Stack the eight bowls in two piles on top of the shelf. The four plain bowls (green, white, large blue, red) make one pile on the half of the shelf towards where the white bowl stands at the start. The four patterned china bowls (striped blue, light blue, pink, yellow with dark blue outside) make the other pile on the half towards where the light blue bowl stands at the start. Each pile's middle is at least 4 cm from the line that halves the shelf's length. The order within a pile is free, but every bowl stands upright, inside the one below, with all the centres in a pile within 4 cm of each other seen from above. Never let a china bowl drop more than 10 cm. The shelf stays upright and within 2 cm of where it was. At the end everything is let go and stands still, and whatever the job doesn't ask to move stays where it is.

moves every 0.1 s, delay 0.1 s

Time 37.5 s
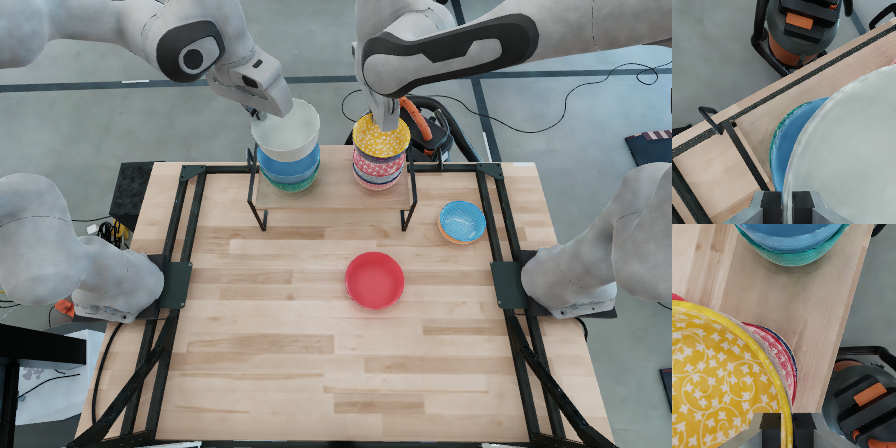C565 R521658387504599488475512596006e608564324 L455651382511599493585487450006e366558311

R500499498 L497498498
R501499499 L497498498
L498499498
L498500499
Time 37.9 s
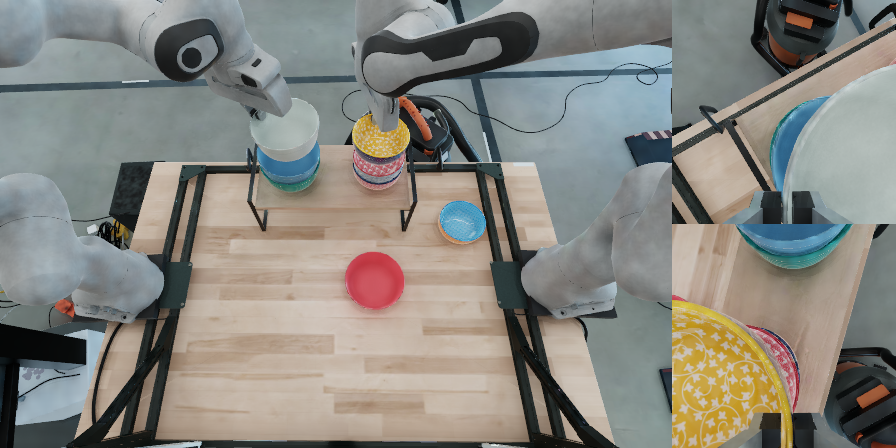C565 R520658386503599488475513596006e608564324 L455650382511599493586487450006e366558310

R502499500
R502499500
R502499500
hold
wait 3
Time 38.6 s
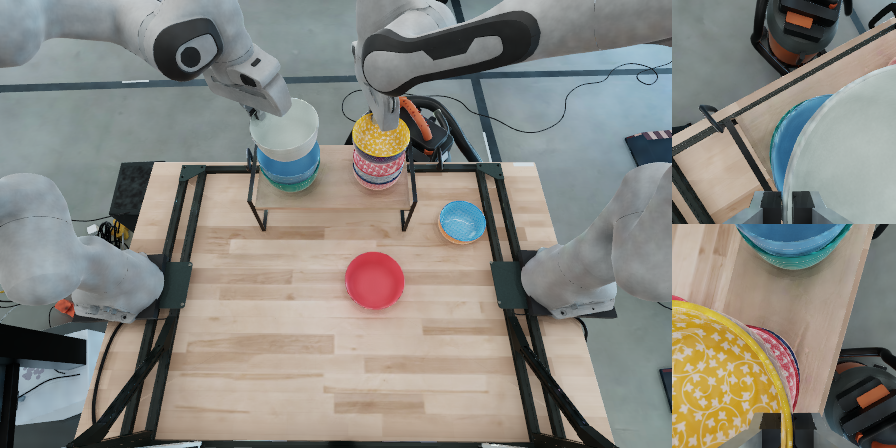C565 R521658386503599487476513596006e608564324 L455650382511599492586487450006e366558310

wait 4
R501508499 L499510500502500501495
R502514500 L499519499503500502495
R501521501501500500494 L498529499503500503495
R500526503502500501494 L500535499504500503495
R498526504 L502535500503500503495
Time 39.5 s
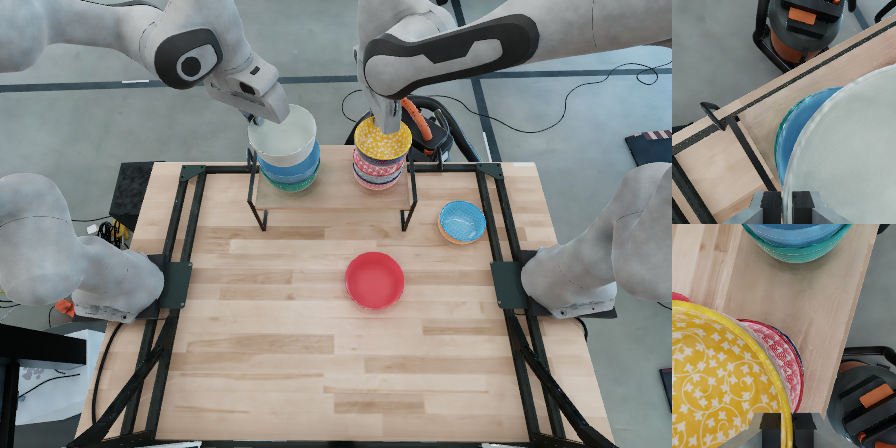C565 R522661386504599487475513596006e608564324 L453656381509599494585489449006e366558311

R497524505 L505532502503500502495
R495522505 L507526503
R494520506 L507521504
R493518506 L507517504
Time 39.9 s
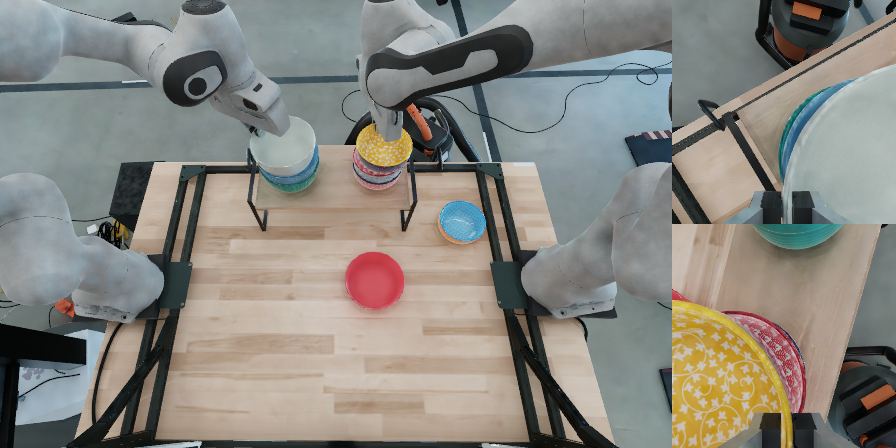C565 R523666385503599487475513596006e607565325 L452663380508600495586490449006e369558312

R494518506 L506515503
R494517505 L506513503
R495517505 L506512503
R495515505502499500527 L505512502501500501528
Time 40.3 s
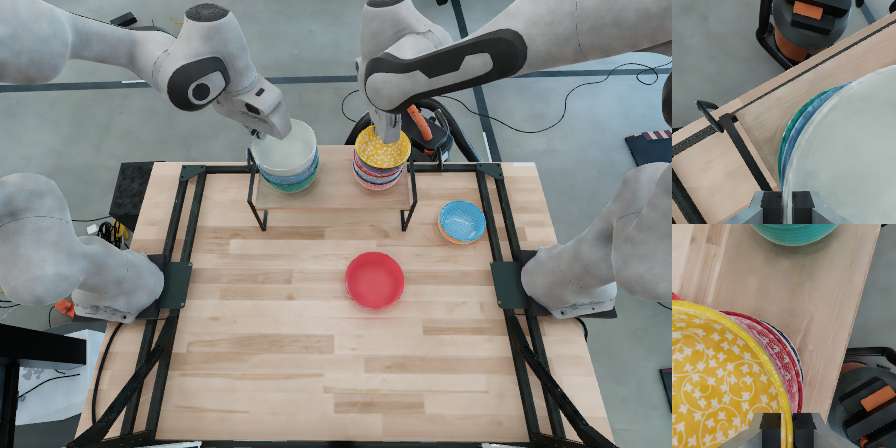C565 R523668386503599488475513596006e606565325 L452664381508600495586491449006e370558313

R495513504502499500527 L505511502501500501528
R495511504501500500523 L505511502500500501524
R495511504 L506510503
R495511504 L506509503
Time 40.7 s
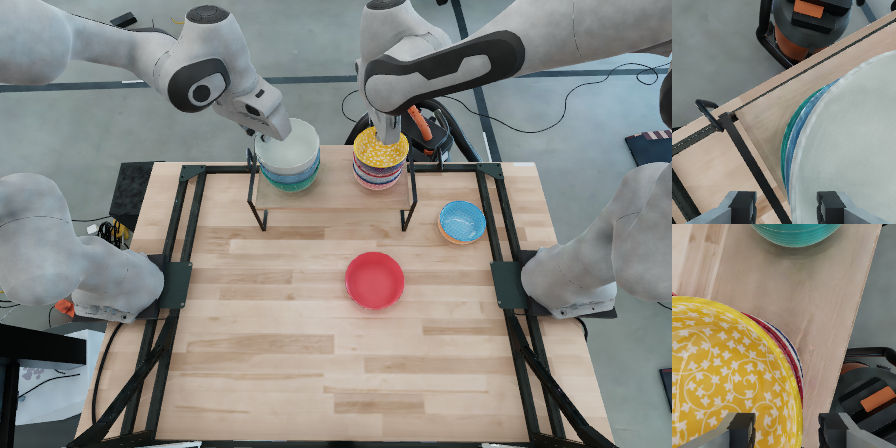C565 R523668386503599488475513596034e606565325 L452665380508600495586491449034e371558313

R495511504 L506507503
R495510504 L505505502
R496508503 L504501502
R497505502 L504498502
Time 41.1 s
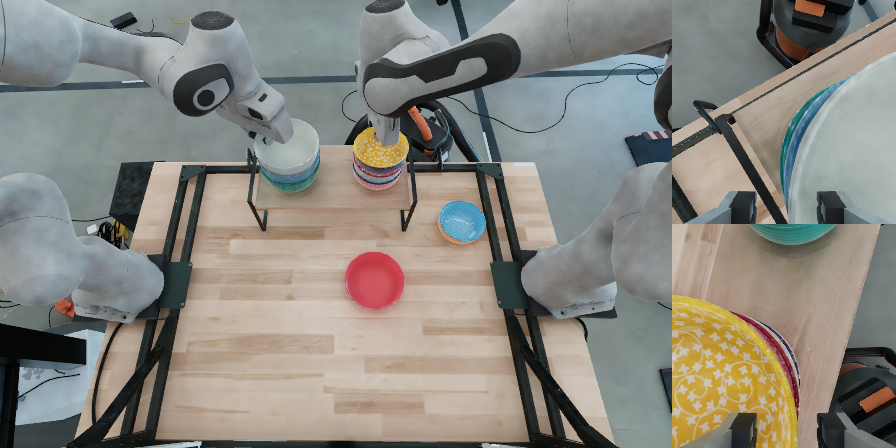C565 R522671386503599489475512596033e605566326 L453668381507600496585492449034e372558314

R497491502 L502484503
R497477503 L500471502
R496458505500499500505 L496454500
R498442505500500500505 L493439498
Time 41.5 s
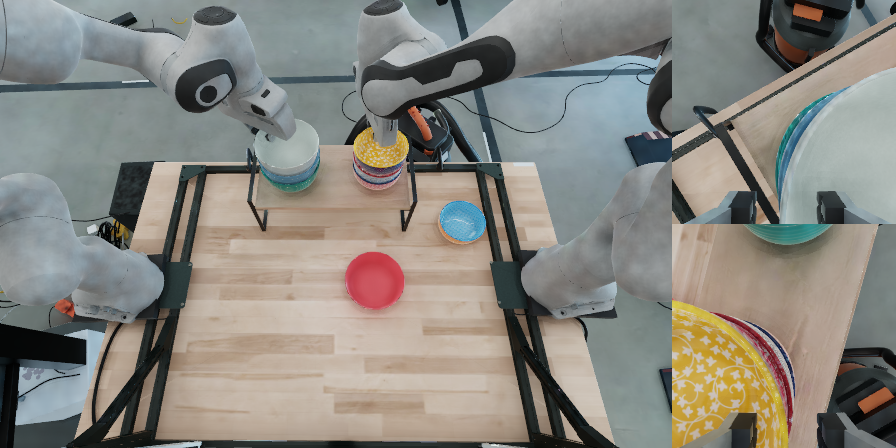C565 R521669387502599489475511596034e605566326 L455664382507600496585492449034e371558313

R509441504 L497443483500499500505
R520446502 L503453470501499500505
R543464498501499498500 L515472447501499501505
R561480495501498497500 L525487430
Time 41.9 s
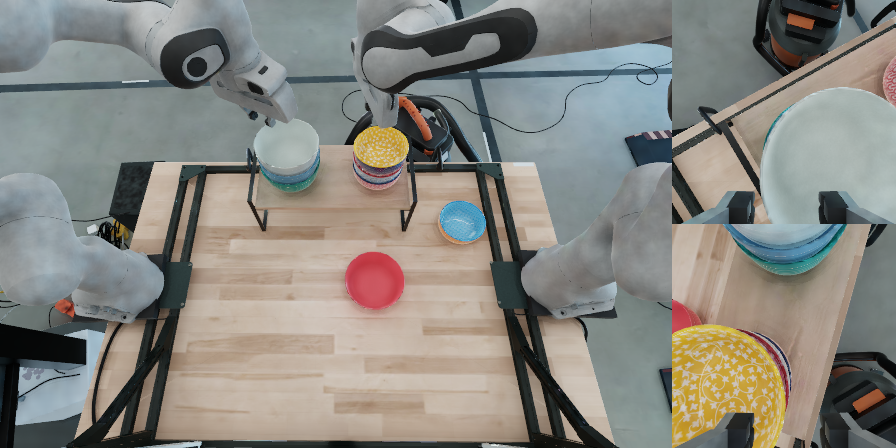C565 R521655389500599488475512596036e610564324 L459649377510599496586490450036e367558309

R577500489501496497500 L533500419500500502500
R588514482501495497500 L535508414
R588528475501494498500 L536516417499500500500
R584536471502494499500 L539522422
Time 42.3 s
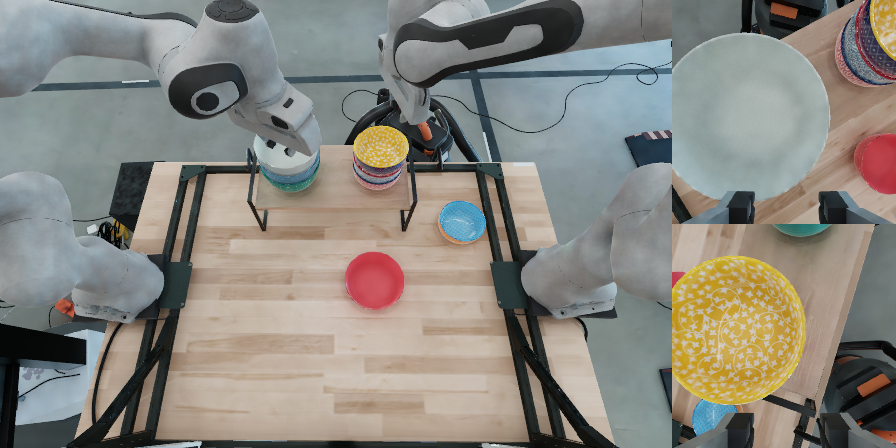C565 R540658387503599487472514595036e621560321 L473650351508600496585492449036e368558307

R576545467502493500500 L542534430498499498500
R569550465502493500500 L545543436498499499500
R562555465502493500500 L547556446497498499500
R557558465502493500500 L549564453497498500500
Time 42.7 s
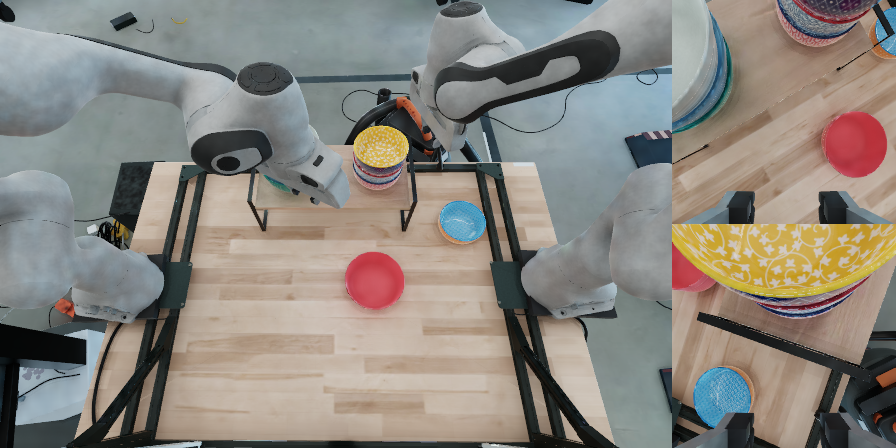C565 R559674379504599486468514594036e629559318 L486660329510599496585489448036e378559307

R551560466502493500500 L548573464497498500500
R547562467502493500500 L547579472
R540561471502494499500 L540583482
R533561475501495499500 L534583490
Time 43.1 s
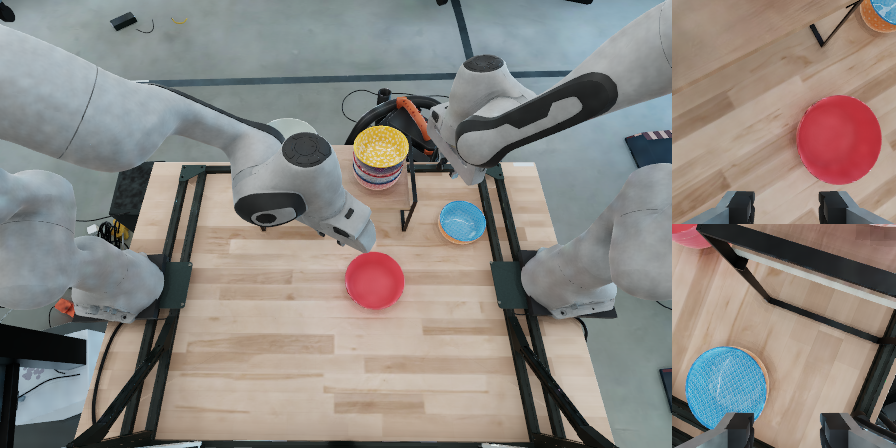C565 R573693370503599488462512592036e628559319 L499683318511599493585487450036e398565310

R522551482500496498500 L524569497
R513542488500497498500 L516554501
R506526494 L510529504
R502514497 L506509506
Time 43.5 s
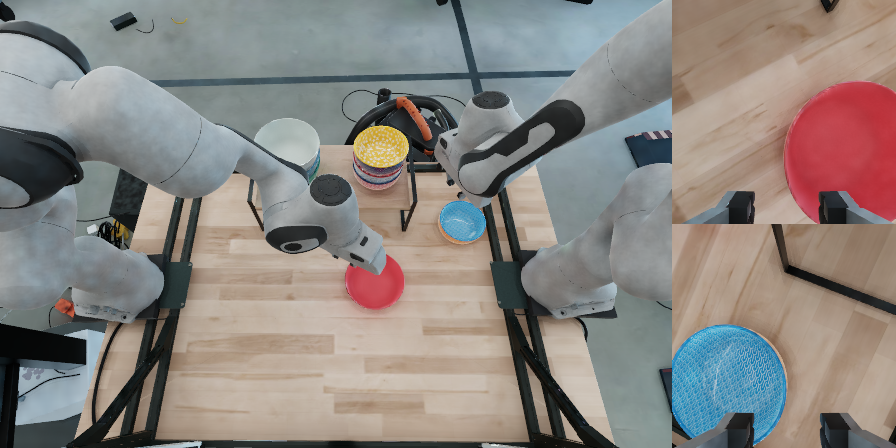C565 R579707366505599488461513591036e620561323 L504704315510599492586487451036e414573313

R499505498 L504496506
R497500498 L502491506
R496498498 L500492506
R496498498 L499493506
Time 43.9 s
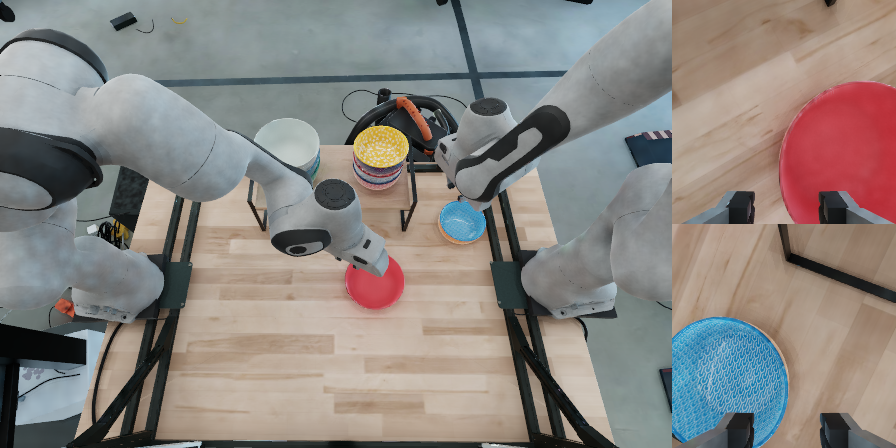C565 R579708365505599488460513591036e617562324 L506705316510599492586487450036e417575314

R497499498 L498494505
R498499499 L498494503
L497495501
L496497499
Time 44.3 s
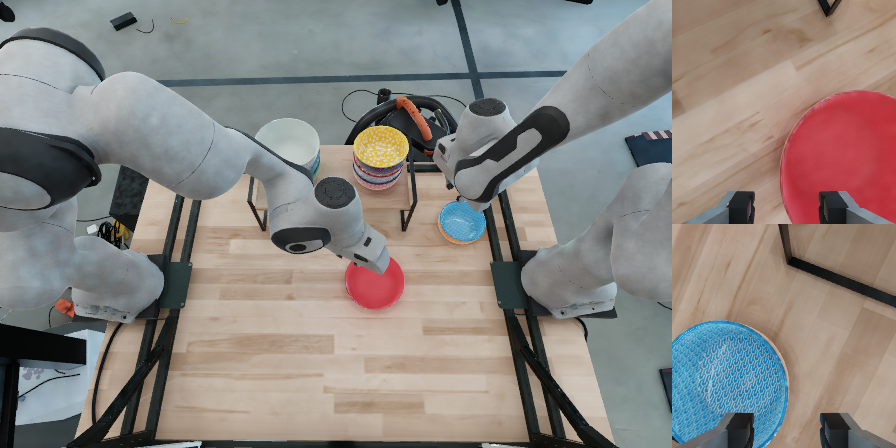C565 R579708365505599489460513591036e617562324 L506703317511599494586487450036e416575314

L495499499
L495501499
L495501500
L496501500
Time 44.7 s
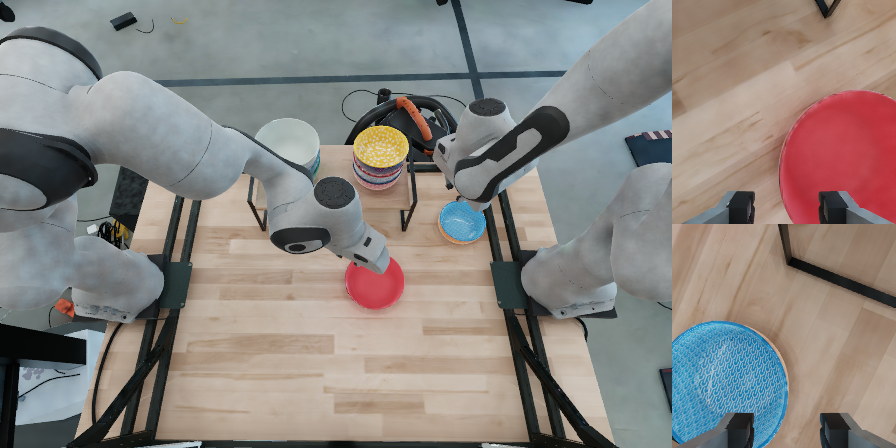C565 R579708365505599489459513591036e617562324 L506703317511599494586488450036e416575313

L498500500
hold
hold
hold
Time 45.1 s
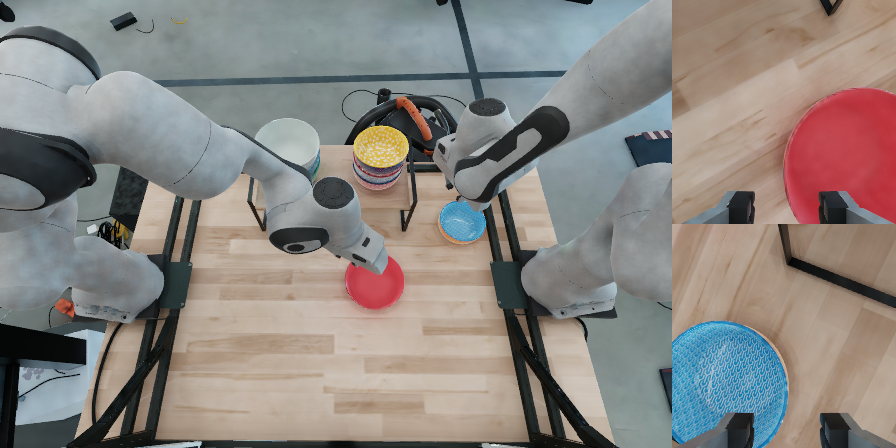C565 R579708365505599489459513591036e616562324 L505703317510599494586488450036e416575313

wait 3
R501510497 L502511499
R502521495 L504522497
R502533493 L506534496500500499500
R504545494 L509545496
R506547497502499496500 L511546497
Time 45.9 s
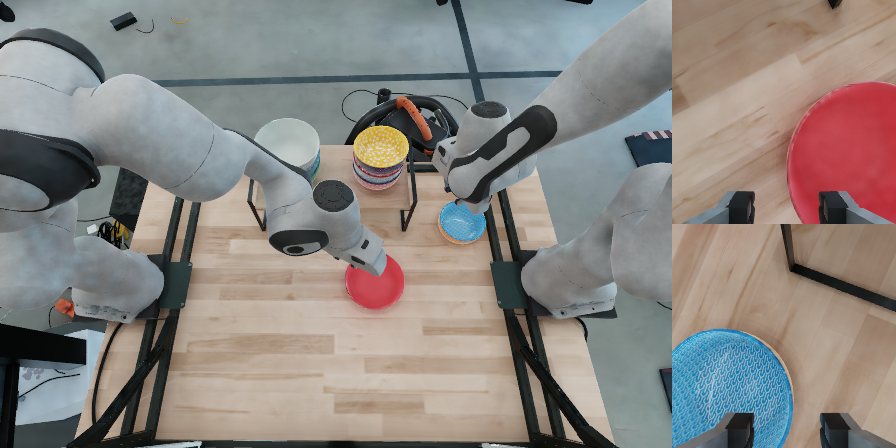C565 R578712362502599487460513591036e611564325 L504707316509599494586489450036e418576313

R506545502502499496500 L512544499
R503535505501500497500 L513534501
R501526507 L515524502
R500517507501500499463 L514516502500500497464
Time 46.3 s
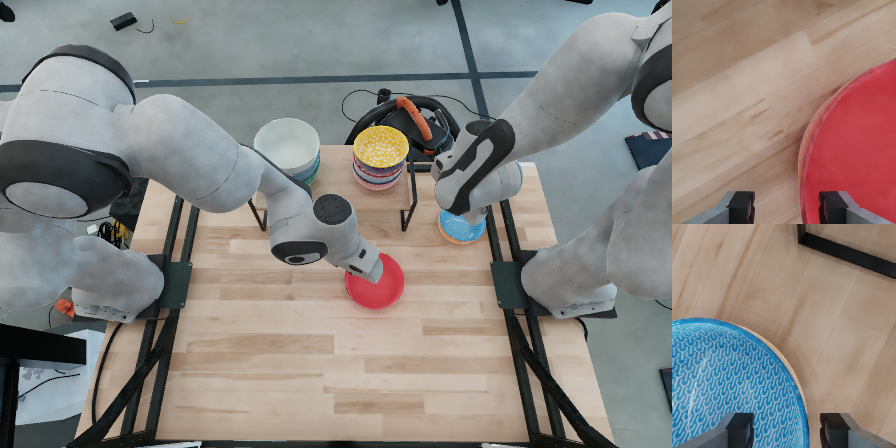C565 R579722361504599487460514590036e602568330 L503717315509599493586489450036e423581314

R499511506502500499463 L514510501500500497464
R499507504502500499479 L513508501500500497479
R500506502 L512508501
R500506502 L511509501
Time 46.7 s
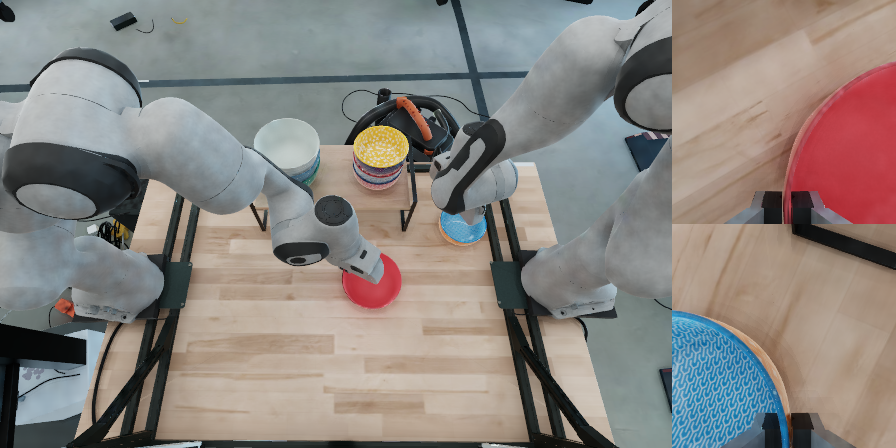C565 R579723362505599487460514591004e600570332 L504717315509599493586489450005e424582314

R500506502 L511509501
R500498502 L509497501
R500489502 L506485502
R497471503 L500461506
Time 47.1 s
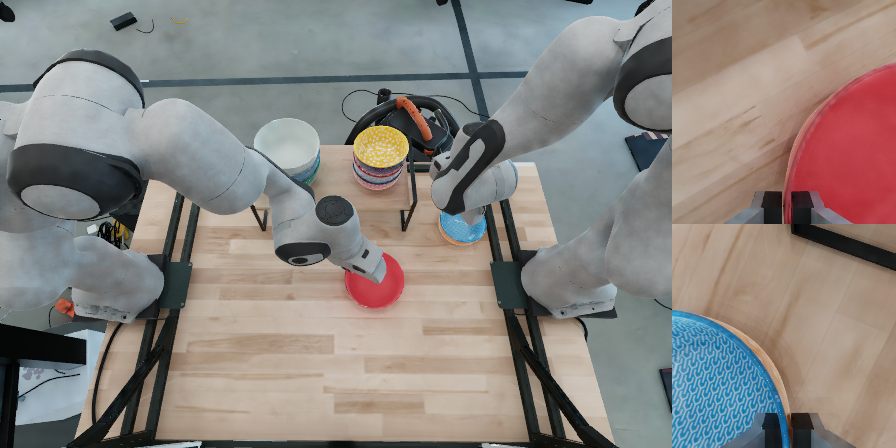C565 R579723363505599488459513590004e601569331 L506717316511599494586487450005e423581314

R495454503 L494438509
R490433501 L485415515
R487417497498503503496 L478400520
R486406495498505504496 L468396525
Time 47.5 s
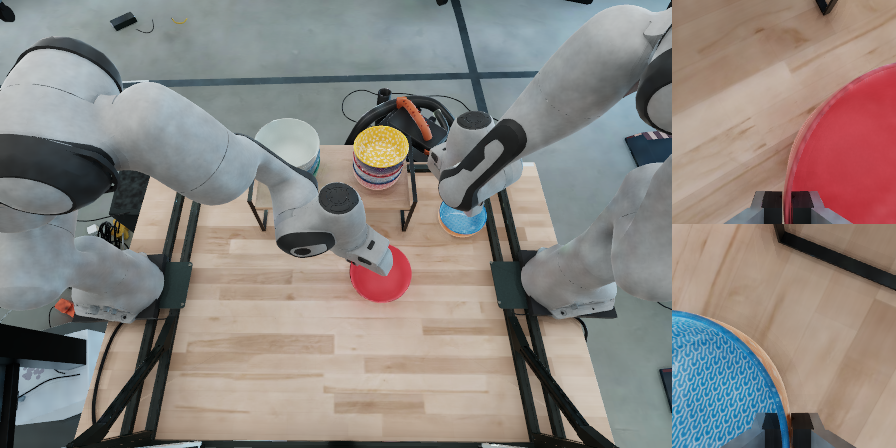C565 R576712367509599490459513590004e610565326 L509700319512599494586487451005e415575313

R486401494498506504496 L460399527
R484401496498506504496 L455406529
R483403501499505502496 L453412530
R480407507500505501496 L450419534497502501496
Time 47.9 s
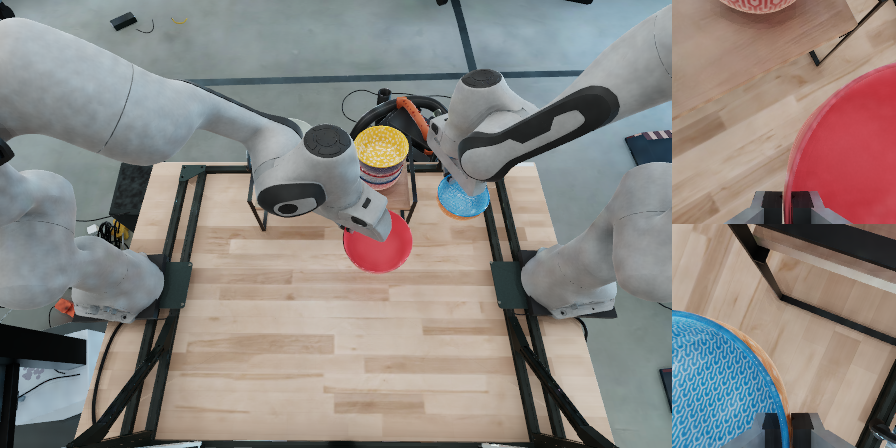C565 R569685367504599487463514592004e634558317 L502671329512599496586488451005e396564311

R478411510502506499496 L448424537497502501496
R471418514502506498496 L444433543497502500496
R467423517502506497496 L441440546497502500496
R458432521502506497496 L437453551497502500496
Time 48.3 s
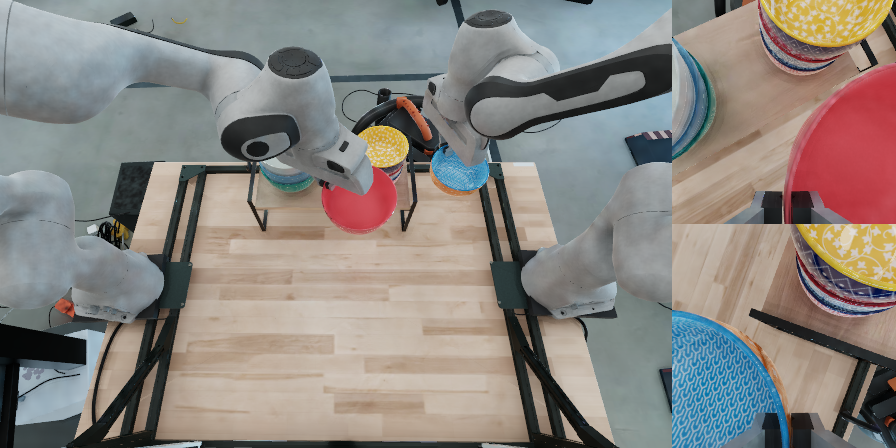C565 R558660370501599487467513593004e644558313 L490650344511599497586489451005e379559309

R449439523501507497496 L434463554497502500496
R438456526500507496496 L432477557497502500496
R429471530499506495496 L431487559497503500496
R427495531498506495496 L434498556498503500496
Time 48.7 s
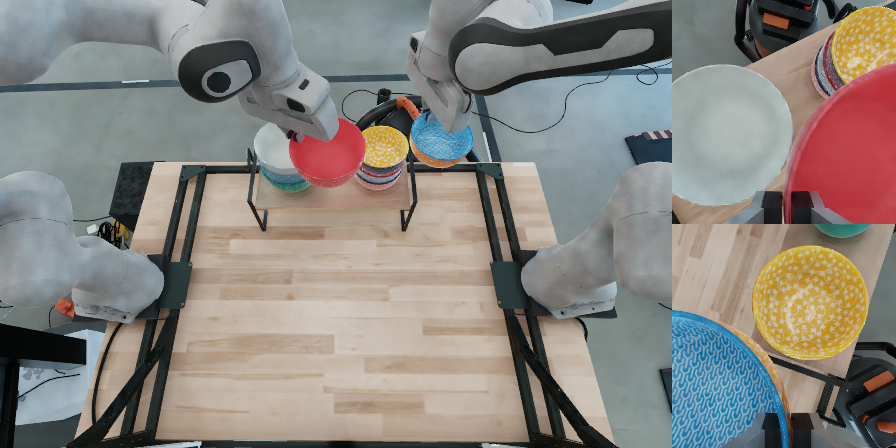C565 R542643377499599489470510595004e635559315 L474640365511599495587488452005e369558309

R429512532498505495496 L437505553498503500496
R445521527499505495496 L449508538498503500496
R460521522499503495496 L459508526498503500496
R479510514499503497496 L474505509499503500496
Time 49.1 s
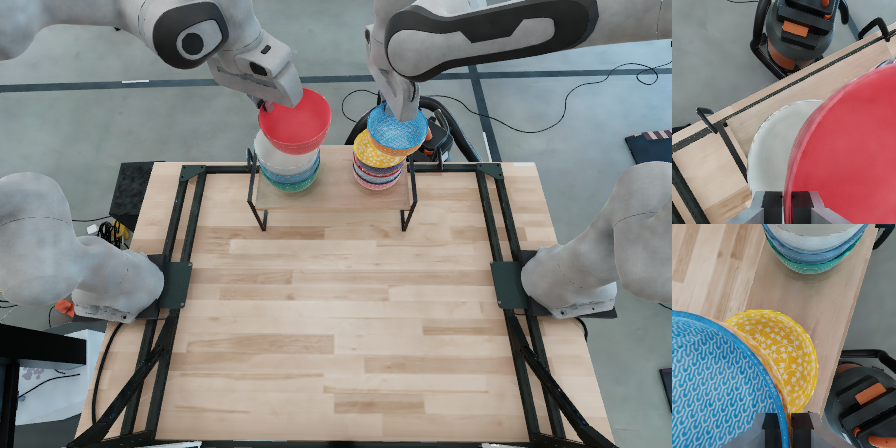C565 R523649384502599488473512596004e616561321 L458642382511599494587487452005e365558310

R491498508 L485502499499504500496
R500489504 L491500493499504500496
R504485502 L493500492499504500496
R506485501 L493500492499503500496
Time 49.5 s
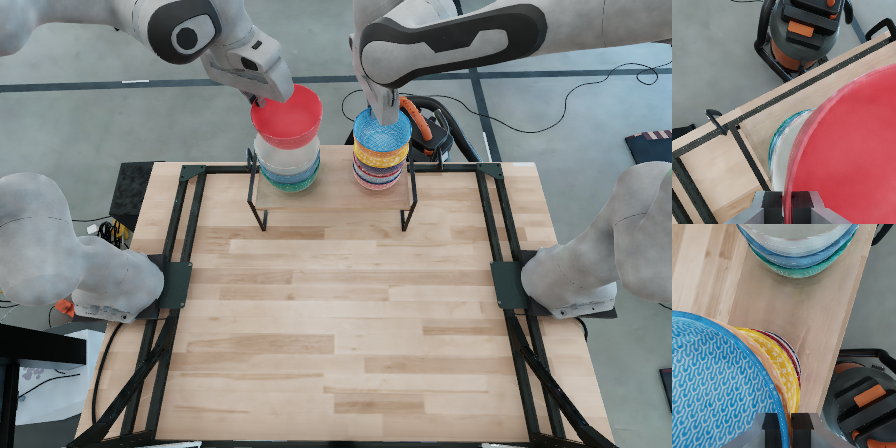C565 R519652386503599488474512596004e609564323 L456643384511599494587488452005e365558310

R507487501 L493500492499503500496
R508488500 L493499492
R507491500 L494498493
R505494499 L495497494
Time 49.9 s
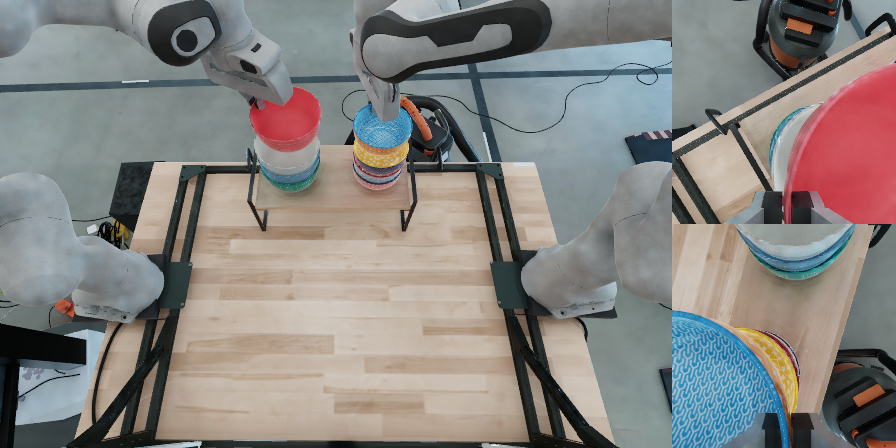C565 R520650386503599487475513596004e610563323 L456644383510599494586488450005e364558310

R503498499 L496497496
R501501498 L497498498
R501504498
R500504499
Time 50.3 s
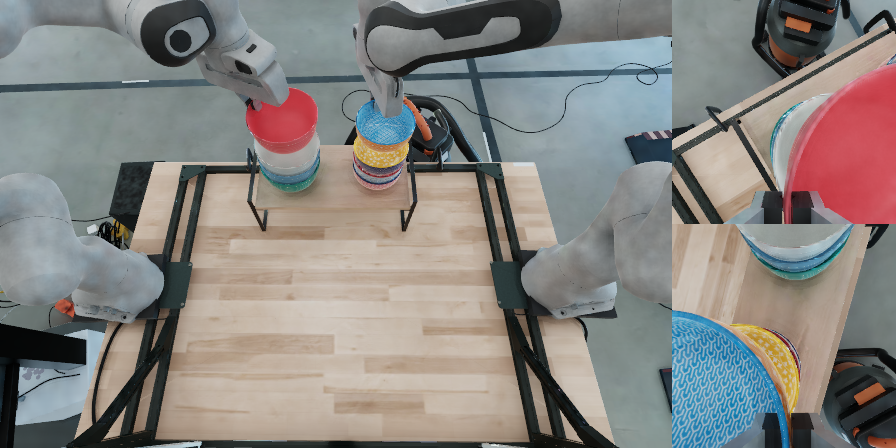C565 R521648386503599487475513596004e611563322 L454642382511599494585487449005e363558309

R500504499 L502501501
R500503499 L502501501
R499502499 L502501501
R499502500 L502501501
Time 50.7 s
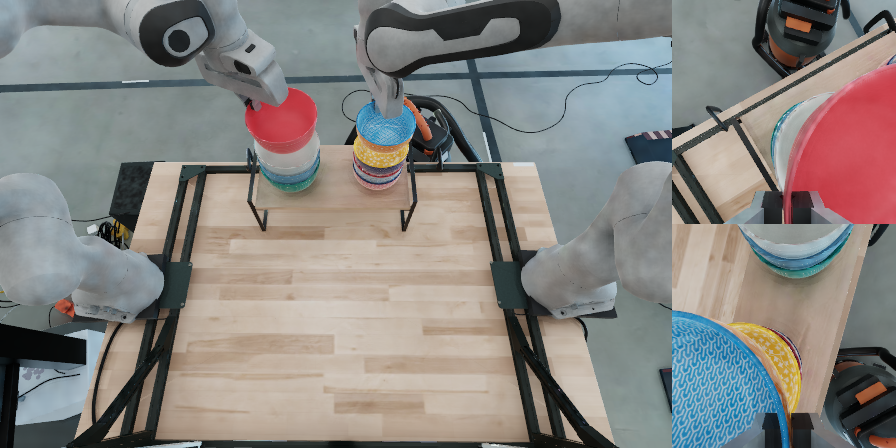C565 R521649386503599487476514596004e611563322 L454642382511599494585487450005e362558308

L502501501
L502501501
L502501501
L502501501
L502501501
L502501501
L502501501
L502501501
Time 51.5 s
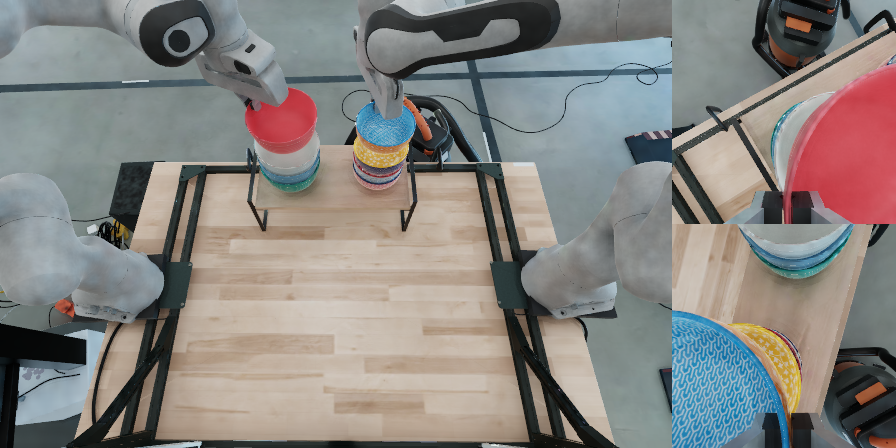C565 R521649386503599487475513596004e611563322 L454643382511599494585487450005e362558308

L502500501
L502500501
L502499501
L502499501
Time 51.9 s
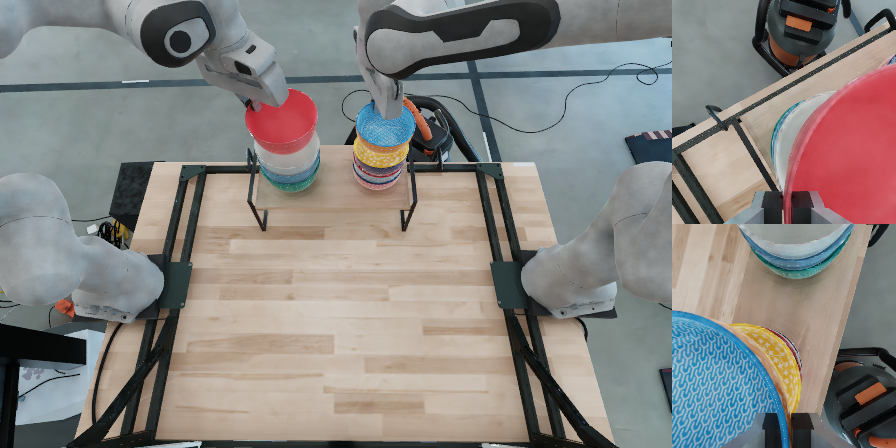C565 R521649386503599487475513596004e611563322 L454643382511599493586487450005e363558309

L502498501
L502499501
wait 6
R499508501 L500509499
R499515501 L499519499
R499523501 L499529498501500501496
